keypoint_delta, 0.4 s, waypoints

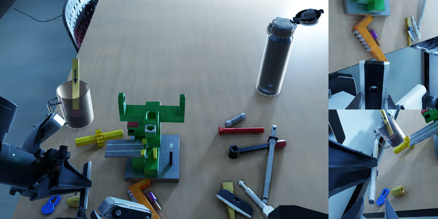R -122 491 303, -34 13 93, 73 66 18, 20. L -142 476 355, 74 65 20, 68 -71 -18, 23. Camera 600, 0 65 76, 100 0 0

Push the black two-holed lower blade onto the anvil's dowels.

R494501512497498498497498499 L500499500483518504514485496
